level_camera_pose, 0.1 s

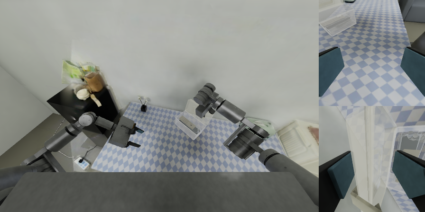R 313 573 475, 29 92 25, -69 38 -61, 51. L -120 593 294, 79 60 -10, -12 -1 -99, 80. Base. Camera 764, 0 73 68, 100 1 0
R578643369529592525431538439051 L470648324579560490488499401080 B500500500

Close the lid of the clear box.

R574642366532591528432542441044 L470648324579560490488499401081
